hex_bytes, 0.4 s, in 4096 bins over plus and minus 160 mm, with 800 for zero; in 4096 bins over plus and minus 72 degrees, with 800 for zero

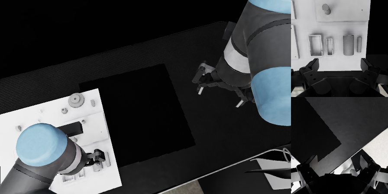R 180 473 235, 1 100 -3, 93 -1 -38, 85. L -187 666 98, 0 100 1, 96 0 29, 85. Camera 775, 0 90 44, 100 0 0

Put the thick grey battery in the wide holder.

8008008008008008000047FA82B86D8038057E1002
